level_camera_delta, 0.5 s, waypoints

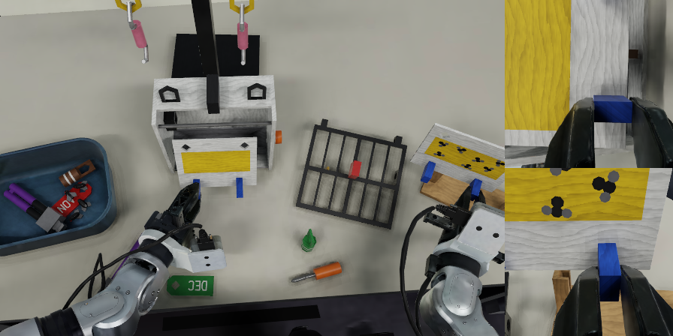R 309 593 226, 41 17 89, 91 -2 -42, 10. L -87 646 249, 39 29 87, 0 95 -32, 18. Camera 709, 0 91 41, 100 0 0

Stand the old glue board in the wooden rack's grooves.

R526502495503506499490 L501500500500500500482
